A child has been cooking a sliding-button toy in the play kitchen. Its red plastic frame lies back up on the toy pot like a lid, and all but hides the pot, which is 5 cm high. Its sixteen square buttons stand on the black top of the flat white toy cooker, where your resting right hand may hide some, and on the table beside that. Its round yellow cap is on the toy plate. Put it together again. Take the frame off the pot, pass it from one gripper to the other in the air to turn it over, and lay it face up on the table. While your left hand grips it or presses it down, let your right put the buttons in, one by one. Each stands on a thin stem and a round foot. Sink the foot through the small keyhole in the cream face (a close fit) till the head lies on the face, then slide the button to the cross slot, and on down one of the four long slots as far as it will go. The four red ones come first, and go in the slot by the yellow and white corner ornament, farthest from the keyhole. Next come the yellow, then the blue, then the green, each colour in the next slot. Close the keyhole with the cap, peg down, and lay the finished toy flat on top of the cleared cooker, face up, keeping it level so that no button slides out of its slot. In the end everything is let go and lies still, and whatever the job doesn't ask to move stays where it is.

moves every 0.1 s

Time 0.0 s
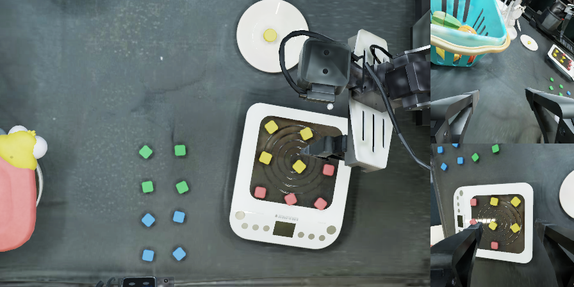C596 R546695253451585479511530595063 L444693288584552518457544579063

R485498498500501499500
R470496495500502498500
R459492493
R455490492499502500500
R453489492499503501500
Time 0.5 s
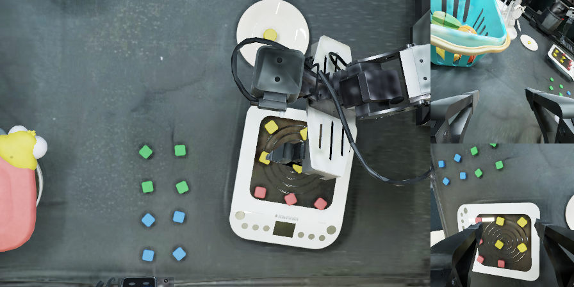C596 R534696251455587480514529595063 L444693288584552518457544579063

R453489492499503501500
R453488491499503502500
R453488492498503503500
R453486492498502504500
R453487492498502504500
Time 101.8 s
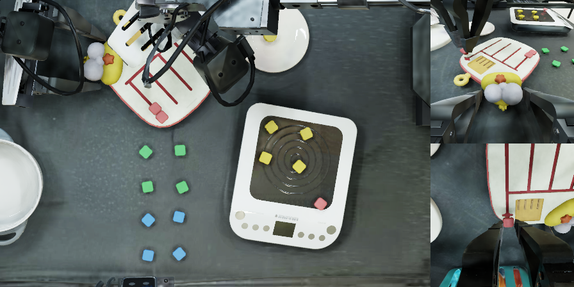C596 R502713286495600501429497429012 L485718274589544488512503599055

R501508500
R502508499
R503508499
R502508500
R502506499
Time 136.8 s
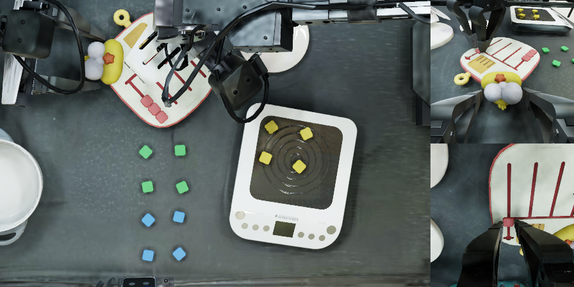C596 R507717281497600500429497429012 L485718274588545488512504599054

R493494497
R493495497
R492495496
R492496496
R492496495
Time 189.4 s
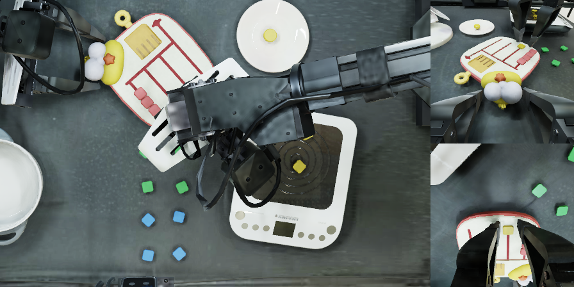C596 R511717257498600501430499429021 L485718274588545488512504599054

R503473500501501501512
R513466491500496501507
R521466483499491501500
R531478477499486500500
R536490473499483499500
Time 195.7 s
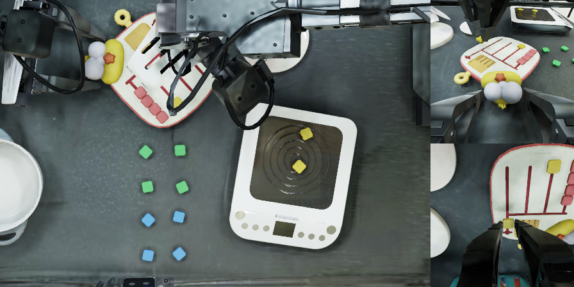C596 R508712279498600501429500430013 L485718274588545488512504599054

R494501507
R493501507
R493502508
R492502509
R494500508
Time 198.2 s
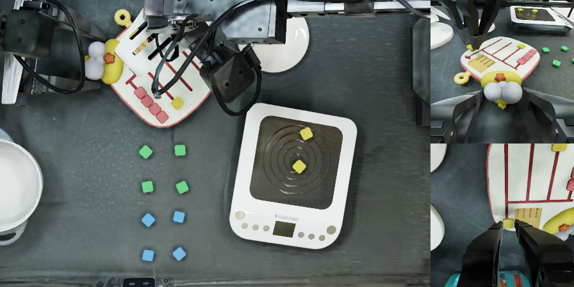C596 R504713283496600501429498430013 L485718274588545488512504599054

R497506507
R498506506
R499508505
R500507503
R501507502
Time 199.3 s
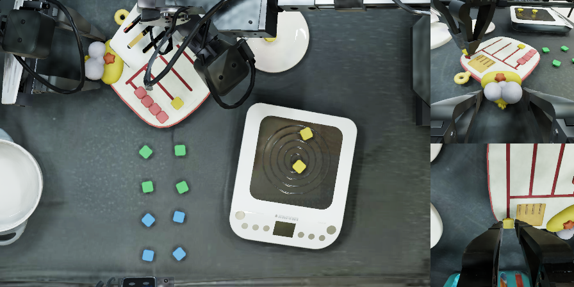C596 R503715285497600501429498430013 L485718274588545488512504599054

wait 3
R500501500
R499502499
R499504500
R499505500
R498505500
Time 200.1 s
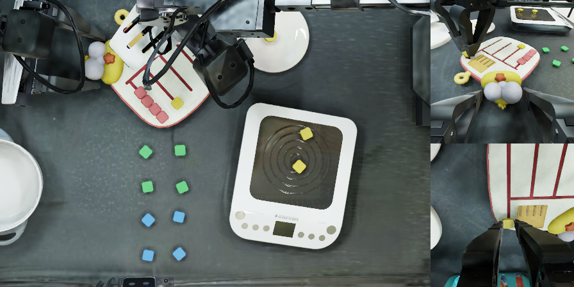C596 R502716285497600501429499430013 L485718274588545488512504599054

R499506499
R500505500
R500503499
hold
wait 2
R502502497
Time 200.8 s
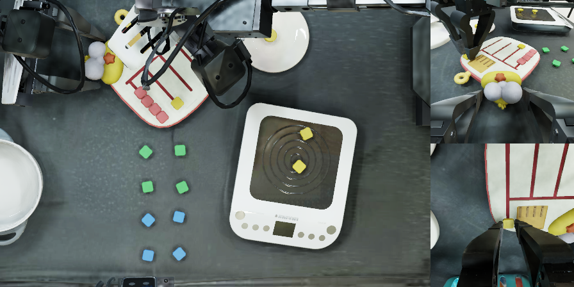C596 R502717285497600501429498430013 L485718274588545488512504599054

R503503494500500499490
R505504492
R507505491500499498490
R506502491
R506499490500498499490
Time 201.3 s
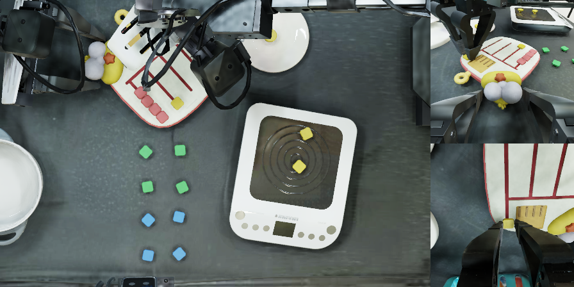C596 R502717285496600501428498430013 L485718274588545488512504599054

R505496489499498500490
R507497489499499500490
R509499489500500500490
R508499490
R508500491
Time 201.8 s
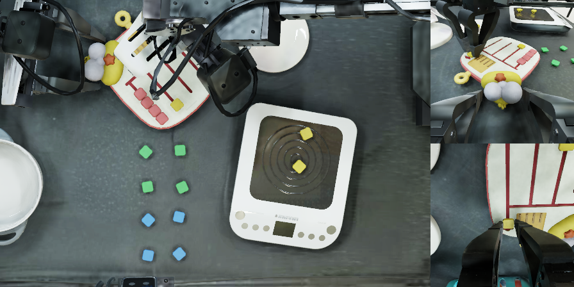C596 R504717283496600501428498430013 L485718274588545487512504599054

R509500492
R510500491
R510501491
R509501492
R506501494
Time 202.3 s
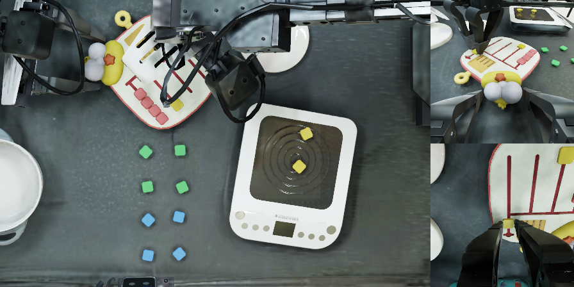C596 R506717281496600501429498430013 L485718274588545487512504599054

R505501495
R505500495
R505500496
R505501496
R504500497
R503501498
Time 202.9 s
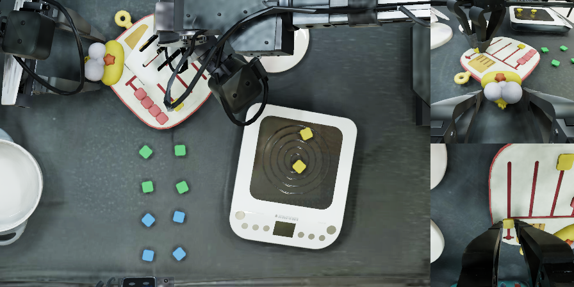C596 R507717280496600501429498430013 L485718274588545487512504599054

hold
hold
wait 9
R498498499500501500490
R497496498
R495495497500501501490
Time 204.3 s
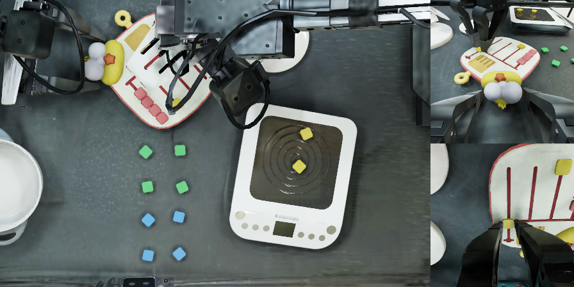C596 R508717279498600501428499430013 L485718274588545488512504599054

R493495498
R491495497 L500501498
R491495495 L500500497
R492498494 L500501498
R493500493499499501490 L500501498
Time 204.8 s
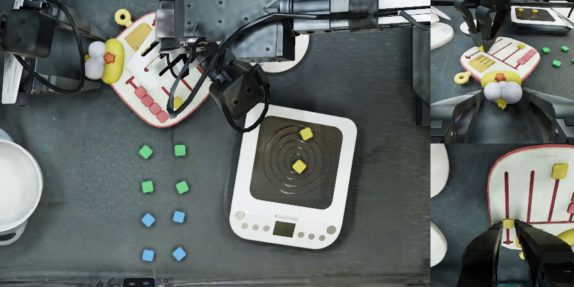C596 R508717279498600501428500431013 L485718274588545488512504599054

R494502492
R494502492
R492502491
R490501489
R488501489
R486501489
R500500500500500500490
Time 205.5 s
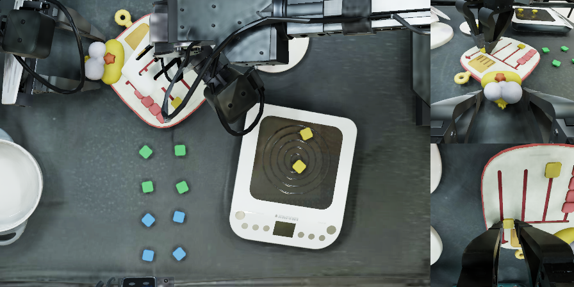C596 R506717278498600501428500431013 L485718274589545488512504599054

R500500500
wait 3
R497498500499500501490
R494496499499499503490
R492494499499499504490
R490491498499499504490
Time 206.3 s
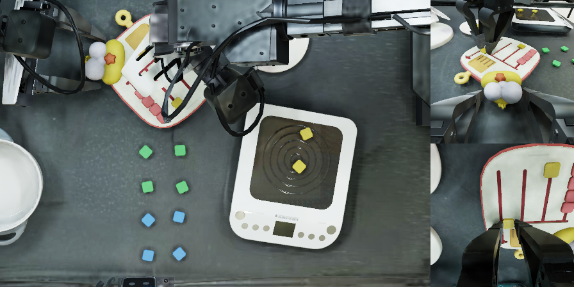C596 R506717278498600501428499431013 L485718274589545488512504599054

R491492499499499504490
R491494497499499503490
R491497495
R491499495500499502490
R491500494
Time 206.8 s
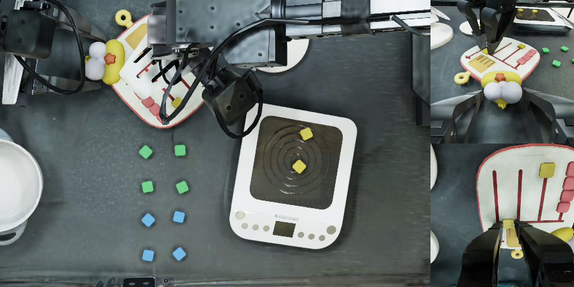C596 R505717277498600500428499430013 L485718274589545488512504599054

R490500493
R489499492
R491499493
R490499493
R490499492
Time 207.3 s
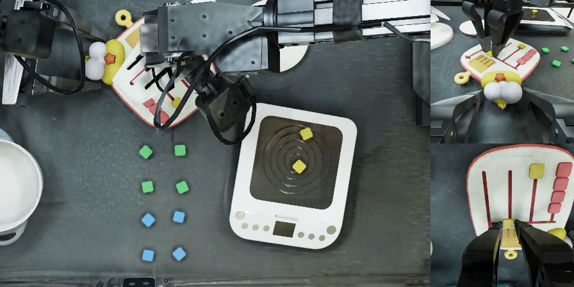C596 R503717275498600501428499430013 L485718274589545488512504599054

R490499494
R490499494
R488498492
R489499493
R491499493
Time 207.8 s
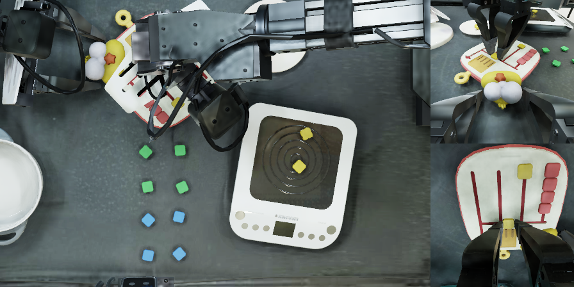C596 R501717273498600501428499430013 L485718274589545488512504599054

R491499493
R490499492
R490499491
R490500491
R491500491
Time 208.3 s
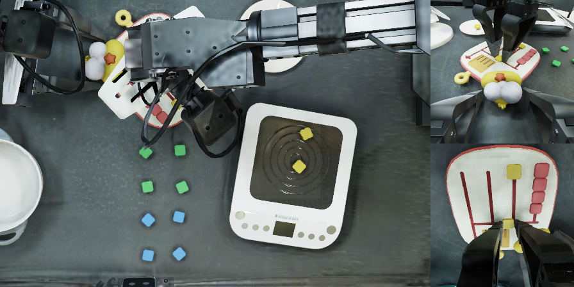C596 R499717271497600501428499430013 L485718274589545488512504599054

R500500500500500500490
R500500500
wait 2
R498499498
R496497496499499501490
R494497493499499502490
R494496493
R494496493
R494496493
R495497495
R497499497
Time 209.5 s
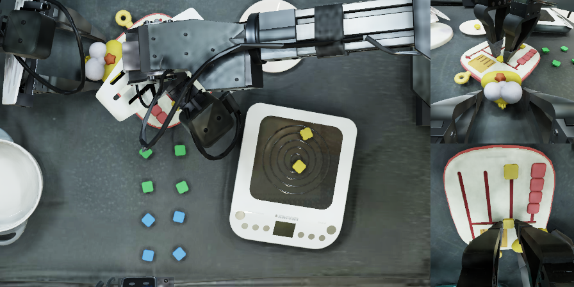C596 R499717271497600501428499431013 L485718274589545488512504599054

R498499498
R498499498
R499499501
R498499503
R498498502
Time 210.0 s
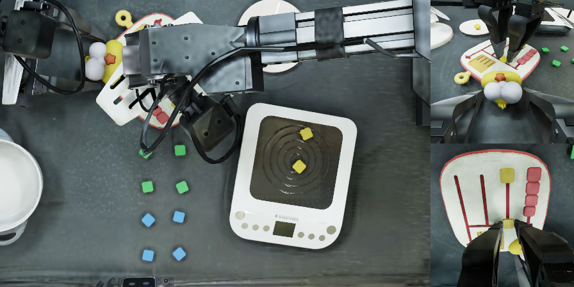C596 R499717269497600500429498430013 L485718274589545488512504599054

R499498503
R499499503
R499498502
R499499502
R499498501
R499499502
R499498501
R500498501
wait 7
R503501500501500499490
R505502501500501498490
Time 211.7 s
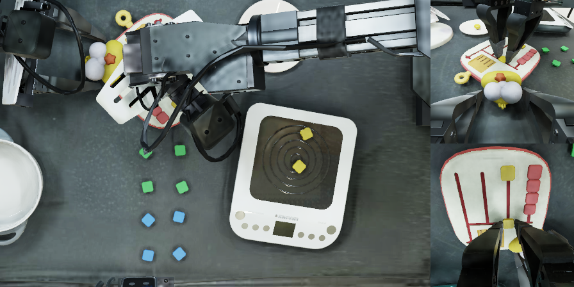C596 R499716270496600500429497430013 L485718274589545488512504599054

R505502498
R506502494
R505502494
R506502494
R506502493
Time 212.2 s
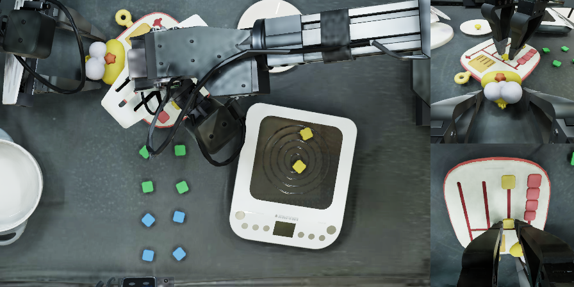C596 R501717268497600500429498430013 L485718274589545488511504599054

R505501494
R505502494
R506502493
R506502493
R506502493
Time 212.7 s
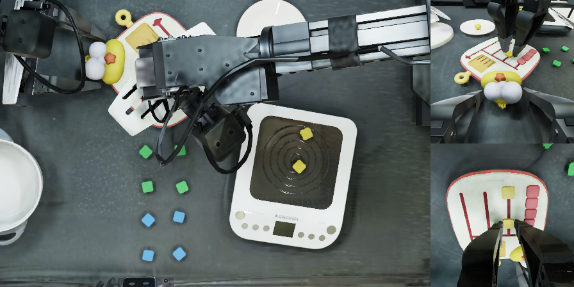C596 R503717266497600500428498430013 L485718274589545488511504599054

R506502494
R506502494
R506502493
R506502493
R505502494
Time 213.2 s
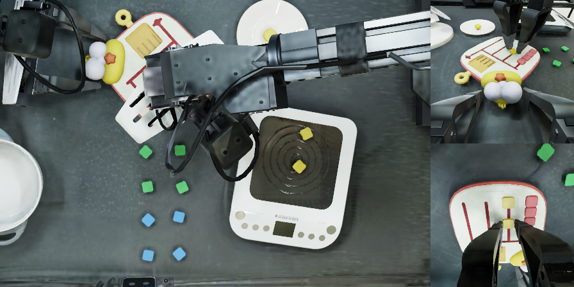C596 R505717264497600500428498430013 L485718274589545488511504599054

R505502493
R506503493
R505502493
R506502493
R506502492
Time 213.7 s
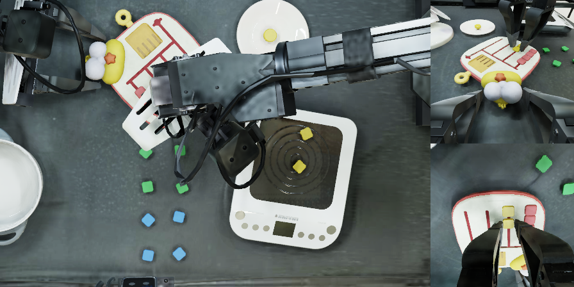C596 R507717262497600500428498430013 L485718274589545488511504599054

R505503493501499500490
R505502494
R506502493
R503501494
R502501496500501499490
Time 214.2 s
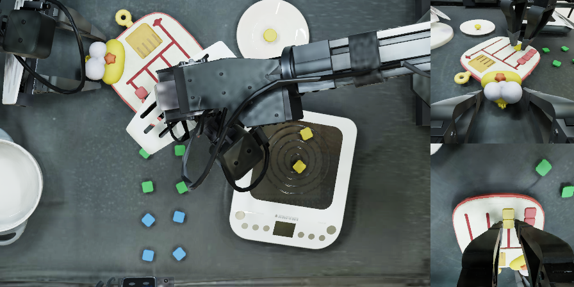C596 R507717262496600501428497430013 L485718274589545488511504599054

R502501496
R502501496
R503502495
R502501495
R502501495
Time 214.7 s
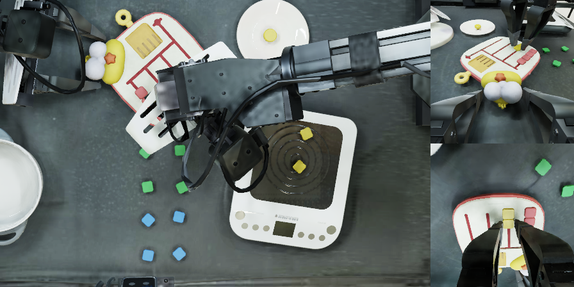C596 R507717262495600501428497431013 L485718274589545488511504599054

R502501495
R502501495
R502501496
R502501496499499499514
R502501496499499499506
R502501496
hold
R499502502
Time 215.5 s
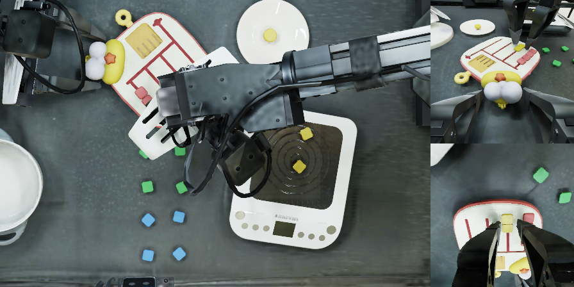C596 R508717260497600500428498430018 L485718274589545488511504599054

R498501502
R499501502
R501489501500500501513
R504476500500501500513
R516469496500502500508
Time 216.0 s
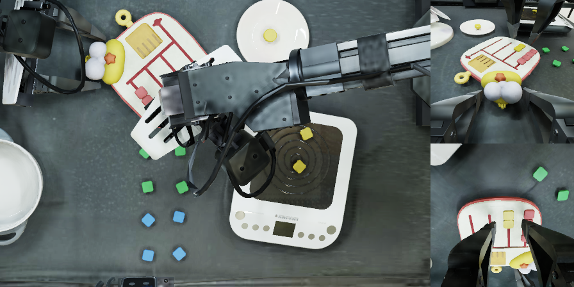C596 R509713260497600500428498431030 L485718274589545488511504599054

R526468493500504500500
R536480490500507500500
R541491488500508499500
R539499488500507499500
R539500489500508499500
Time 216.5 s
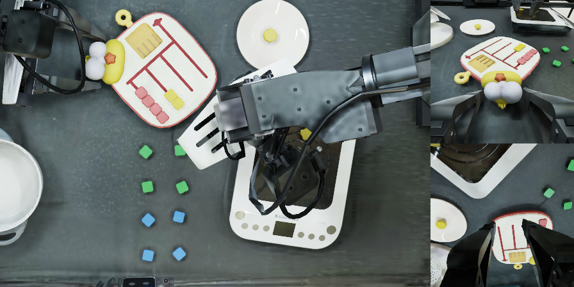C596 R524706256497600500421498439031 L485718274589545488511504599054

R540501489500508499500
R539501490500508499500
R539502490500507498500
R538503490500507498500
R535503491500507498500
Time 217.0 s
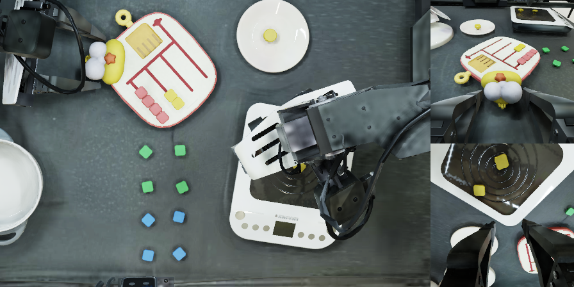C596 R541705252498600500414499449031 L485718274589545488511504599054

R525502493500505499500
R520506495500504499500
R518510496500503499500
R516511496
R513510496500502499500
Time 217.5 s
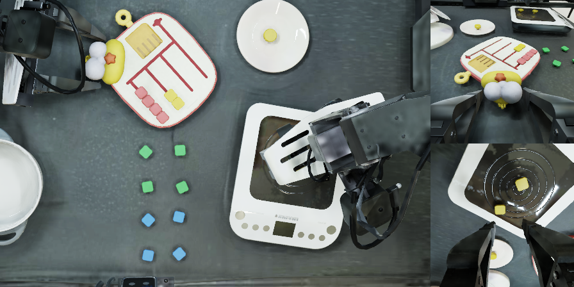C596 R548707250498600500412499453031 L485718274589545488511504599054

R511509497
R509507498
R506508499
R504510500
R503512500
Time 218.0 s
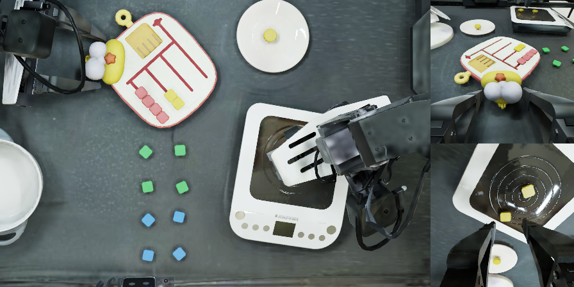C596 R550709250498600499411498454031 L485718274589545488511504599054

R503512499
R504510500
R504507500
R503506500
R504507500
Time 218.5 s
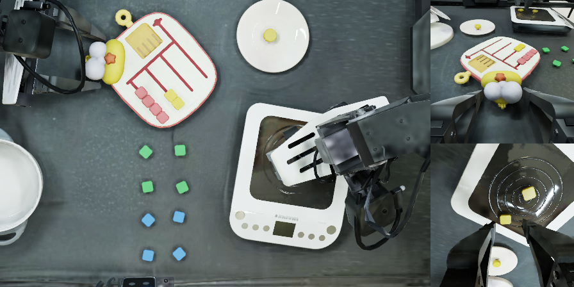C596 R550710250498600499411498454031 L485718274589545488511504599054

R504506500
R503505500
R502503500
hold
hold
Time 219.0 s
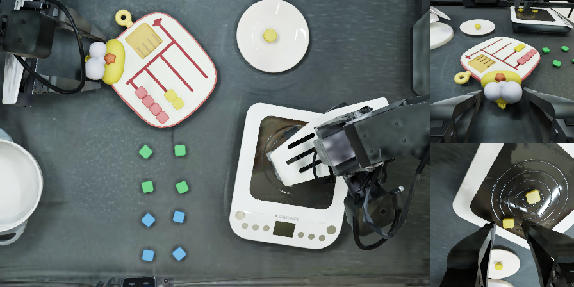C596 R551712250499600500411499454031 L485718274589545488511504599054

hold
hold
R500500500500501500469
R500500500500501500469
R500499500500500500483
R499499500500500500488
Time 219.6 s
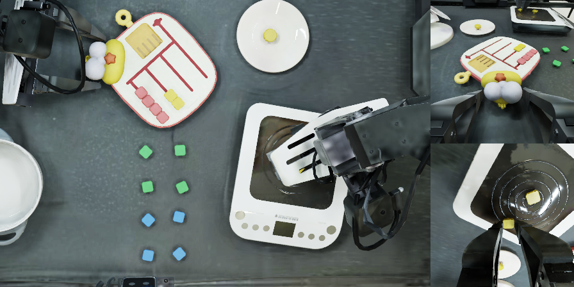C596 R551712250499600500411499455013 L485718274589545488511504599054

R499500500500500500488
R499499500500500500488
R499494500
R499489500
R486481508500498501490
R472474516499496502490
R463480523499495502490
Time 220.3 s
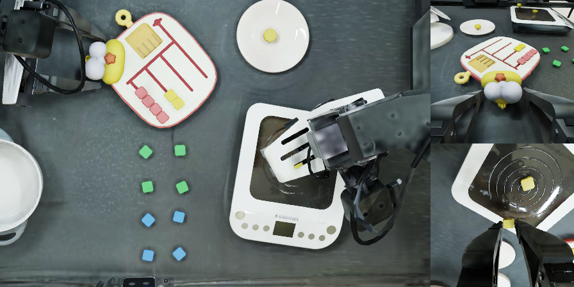C596 R547707253500600500413500451013 L485718274589545488511504599054

R461488525500495502490
R462495525500494502490
R473497518500496501490
R472496518500496502490
R468497520500495502490
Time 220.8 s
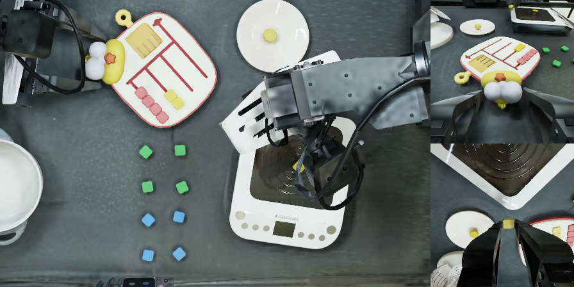C596 R534706261500600500418500443013 L485718274589545488511504599054

R463497525500494502490
R473496519500496501490
R473496519500496501490
R468496520500495502490
R464496526500494502490
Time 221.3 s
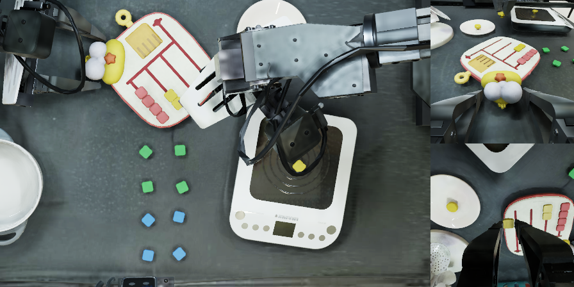C596 R522706269499600500424499435013 L485718274589545488511504599054

R473496520500496502490
R474499520500497502490
R473502520501496502490
R471502522501497502490
R480499516
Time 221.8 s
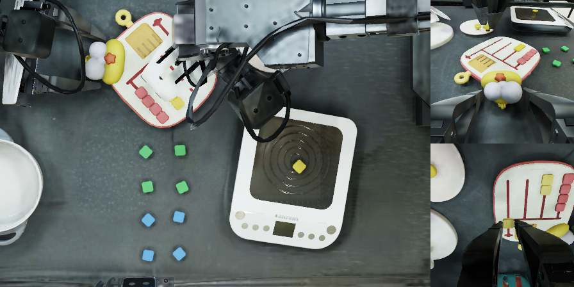C596 R511708276499600501428499431013 L485718274589545488511504599054

R486502514
R489505512
R489506512
R489504511
R491500509
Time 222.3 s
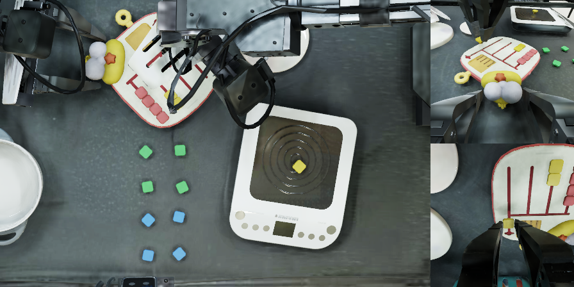C596 R508713280499600501428500430013 L485718274589545488511504599054

R492499509
R491499508
R491499509
R490499509
R491498508
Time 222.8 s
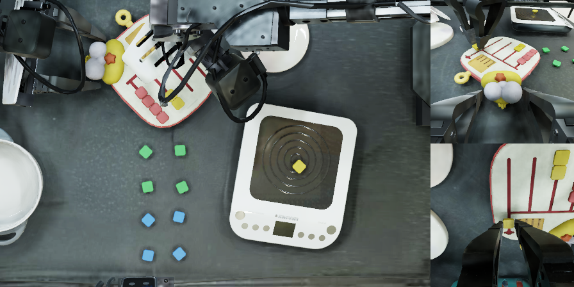C596 R507715282499600501428500430013 L485718274589545488511504599054

R493497507
R494495505
R496494505
R496493505
R495493504
R496494504
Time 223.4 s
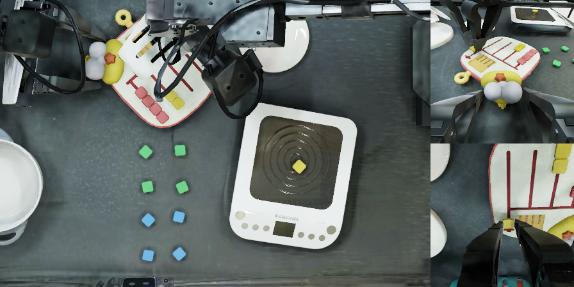C596 R505715283499600501428499431013 L485718274589545488511504599054

R497495503
R498496501
R499496501
R500497500
R499497500
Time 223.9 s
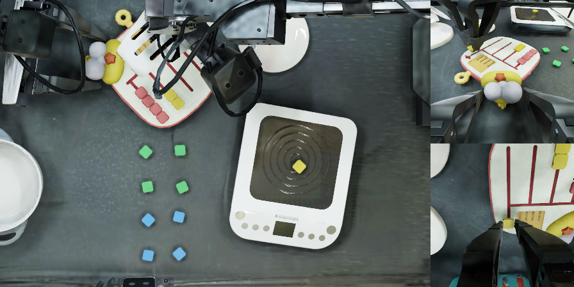C596 R505714283498600501428499431013 L485718274589545488511504599054

hold
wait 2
R498500502
R497502504
R496503504
R496504505
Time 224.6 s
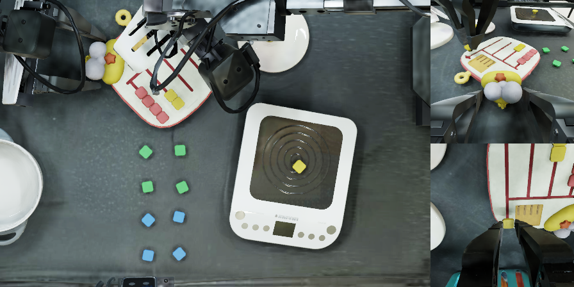C596 R503713284496600501428498431013 L485718274589545488511504599054

R497506504
R500509503
R501508501
R502508500
R502508500
R502508500
